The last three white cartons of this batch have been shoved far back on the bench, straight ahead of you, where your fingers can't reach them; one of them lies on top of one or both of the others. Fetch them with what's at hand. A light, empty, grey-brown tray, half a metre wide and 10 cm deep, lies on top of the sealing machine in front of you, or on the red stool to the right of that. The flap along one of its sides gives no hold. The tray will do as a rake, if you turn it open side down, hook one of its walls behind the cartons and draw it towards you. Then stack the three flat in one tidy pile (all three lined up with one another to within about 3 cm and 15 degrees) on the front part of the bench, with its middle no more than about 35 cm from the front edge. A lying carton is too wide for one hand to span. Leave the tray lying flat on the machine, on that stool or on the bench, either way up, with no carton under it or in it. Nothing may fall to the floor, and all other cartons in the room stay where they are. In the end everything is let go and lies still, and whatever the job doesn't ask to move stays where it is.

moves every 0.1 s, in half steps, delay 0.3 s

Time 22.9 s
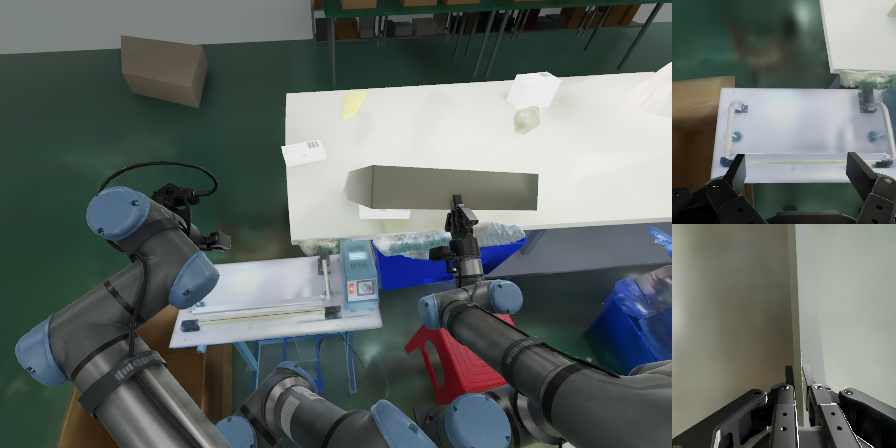C548 R579647413491448585519416450010 L417643362496588547599499512087

R494452553
R493444563
R494420565
R495404561
R497378543
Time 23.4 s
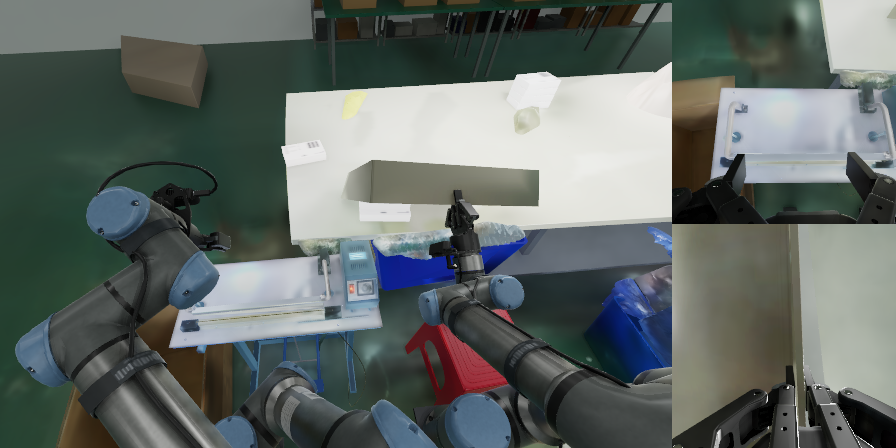C548 R579642416491448585519416450009 L417643362496588547599499512087

R497368529
R499406510
R501456503
R501494498
R501494498
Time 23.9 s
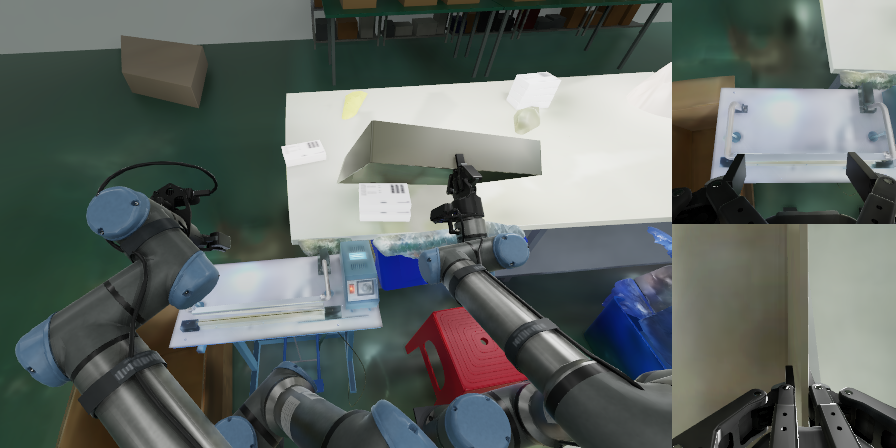C548 R578620428491448585519415450010 L417643362496588547599499512087

R501492498
R501494498
R501494498
R501494498
hold
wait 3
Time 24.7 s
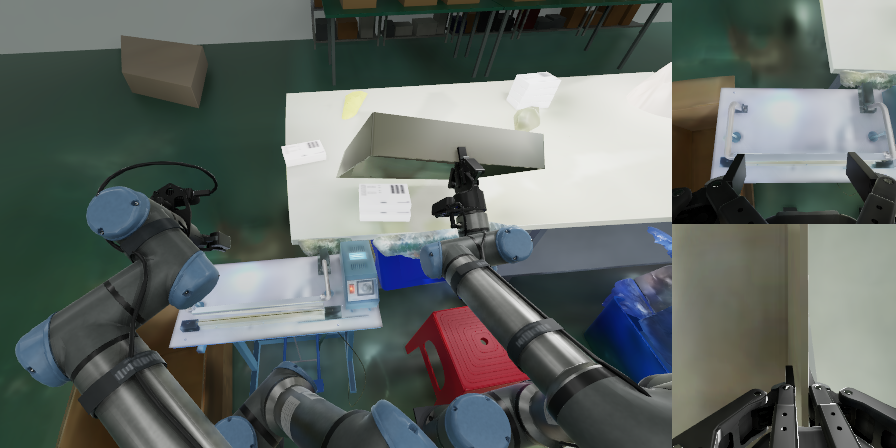C548 R578617428491447584519416449010 L417643362496588547599499512087

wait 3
R496498507
R488488525503498499491
R475478553504496499491
R462466580504494499491
R450462606506494500491
R436460629506492500491
R426466648508492501491
R416472658508490501491
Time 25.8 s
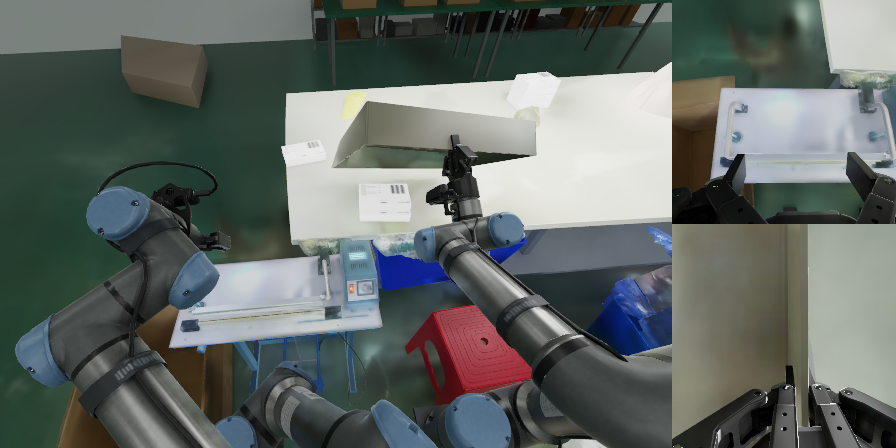C548 R573612438489445583520417448010 L417643362496588547599499512087

R410486666509490499491
R402496670509488499491
R398512669509488499491
R396528662508488501491
R397544652508488501491
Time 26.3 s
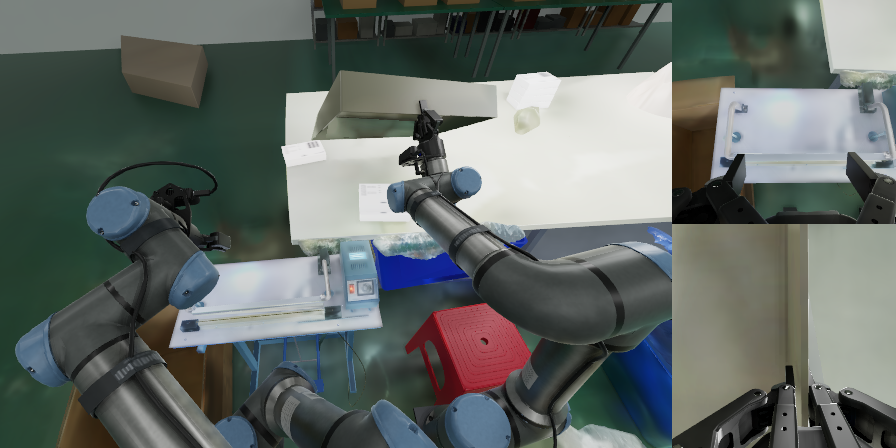C548 R555605473483439578524421444010 L417643362496588547599499512087

R401556641510490501491
R406566625511490499492
R412570606509490499491
R422572588507492498491
R431568571506492500491
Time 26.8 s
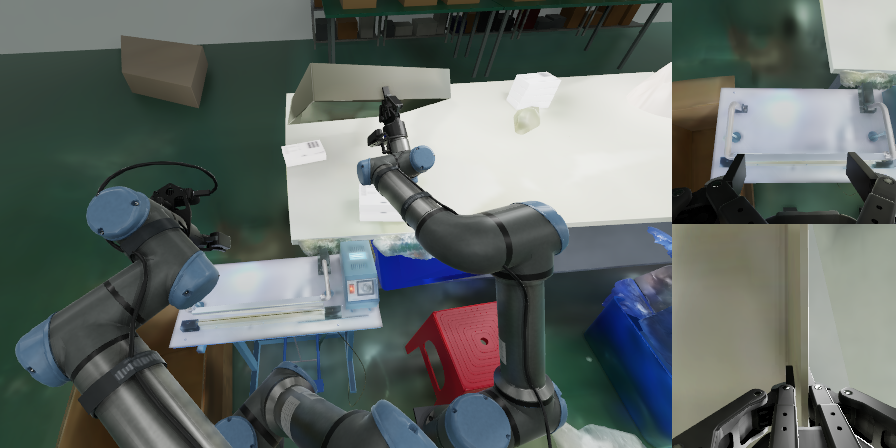C548 R532612509476434571529426440009 L417643362496588547599499512087

R445562554504494499491
R459546535
R474532521
R488518511
R497510503
